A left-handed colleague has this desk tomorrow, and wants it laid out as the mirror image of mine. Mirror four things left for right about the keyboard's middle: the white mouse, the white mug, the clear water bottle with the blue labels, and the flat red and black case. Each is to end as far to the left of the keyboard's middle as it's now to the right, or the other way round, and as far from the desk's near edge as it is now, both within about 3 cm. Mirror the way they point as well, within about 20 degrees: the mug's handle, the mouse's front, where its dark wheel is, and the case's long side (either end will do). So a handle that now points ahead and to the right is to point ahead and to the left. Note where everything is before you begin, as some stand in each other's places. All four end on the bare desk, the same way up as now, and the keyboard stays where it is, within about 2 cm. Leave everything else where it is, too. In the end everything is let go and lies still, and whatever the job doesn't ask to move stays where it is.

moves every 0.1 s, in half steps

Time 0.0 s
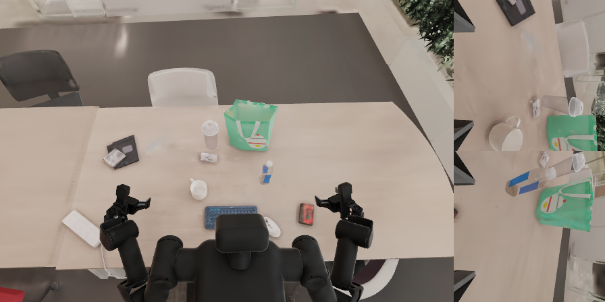C559 R618802377468558575592502539107e605788262 L403803373528559576594499465107e428794264

R492500491497494497500 L513500500497504500500
R484498482493488497500 L524498499493508502500
R480498477491486495500 L531498499492512504500
R482498475491486495500 L531498499493512505500
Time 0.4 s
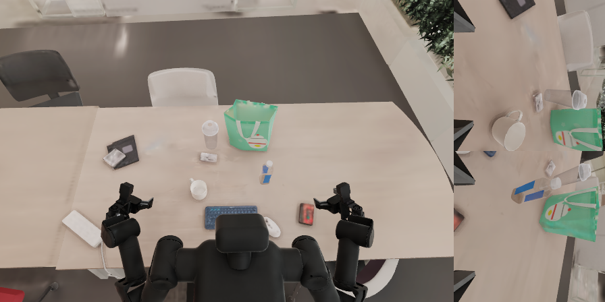C559 R615801373463562570589502546107e608785260 L407803373532562572592499460107e425793264

R485500480491490495500 L525500497495510503500
R485496480492490494500 L525498497493510502500
R482494478492486494500 L527498498492510504500
R483494476492486494500 L528494500493510505500
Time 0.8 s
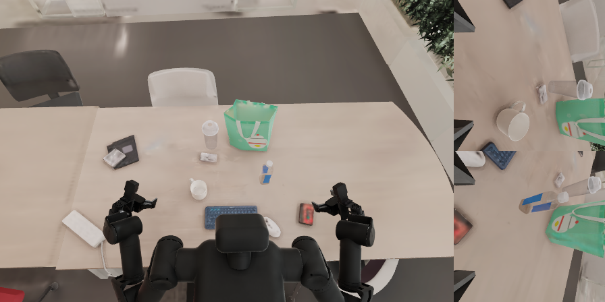C559 R611801369460567563585501553107e612782258 L412803373535566567589499454107e421791265

R485494478492488494500 L530496498493512505500
R485494480492490494500 L527496498493510505500
R488478483488482490500 L530486498489516507500
R491462483484472487500 L532472498485522509500
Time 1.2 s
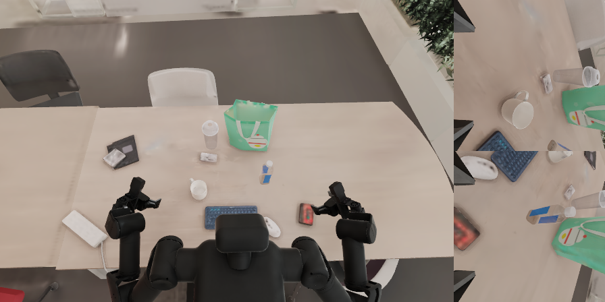C559 R608797365456573552578502563107e619776259 L418801372538572558584499446107e414787267

R494450488485468483500 L528464500486524512500
R495450491485470480500 L526464500487526513500
R495452493486470479500 L520466501487526513500
R498456493488468480500 L514468501489524514500
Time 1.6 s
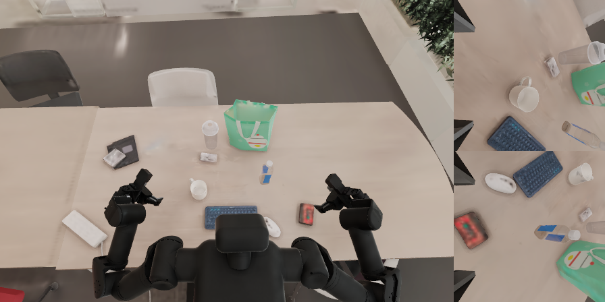C559 R607788363457584534562500579107e632763266 L423794372541580544573500432107e402778275

R500476497493482489500 L507482501494514508500
R503494500498496496500 L502494501
hold
hold
